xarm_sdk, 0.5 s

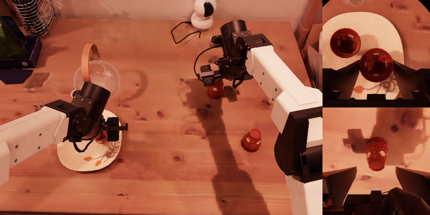R 572 -179 85, 42 9 -90, -21 98 0, 69. L 400 166 66, 42 0 -91, 2 -100 0, 51. Camera -12 -10 769, 58 1 -82, 0 -100 -1
right.set_servo_cartesian([572.4, -179.1, 84.5, 179.9, 25.3, -167.9])
right.set_gripper_position(668)
left.set_servo_cartesian([400.4, 165.7, 65.6, 179.7, -25.1, 1.0])
left.set_gripper_position(498)

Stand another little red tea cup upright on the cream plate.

right.set_servo_cartesian([574.2, -178.3, 67.9, 179.6, 25.2, -168.6])
right.set_gripper_position(681)
left.set_servo_cartesian([400.7, 164.7, 56.5, 179.8, -25.0, 0.9])
left.set_gripper_position(366)
